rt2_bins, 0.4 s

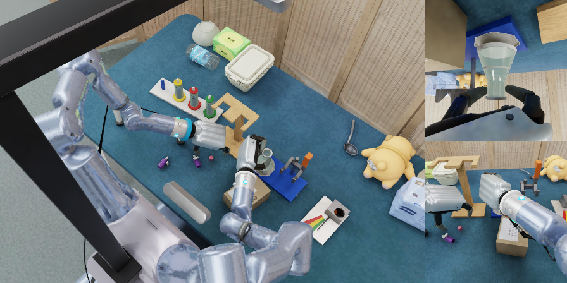R 454 -24 86, 75 -42 -50, 49 87 0, 28, tips 3 74 131, 5 125 138, -7 87 84, -25 86 81, -44 91 80. L 360 127 45, 0 0 -100, 65 -76 0, 78, tips -1 47 137, -1 143 146, 11 83 87, 29 84 82, 48 90 80. Camera -112 -302 1196, 38 34 -86, 67 -74 0

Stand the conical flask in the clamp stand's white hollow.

0 128 128 122 130 130 128 255 128 128 128 128 128 128 128 128 128 128 128 128 128 128 128 127 128 118 128 127 128 153 128 139 128 129 116 127 128 128 128 128 128 128 128 128 128
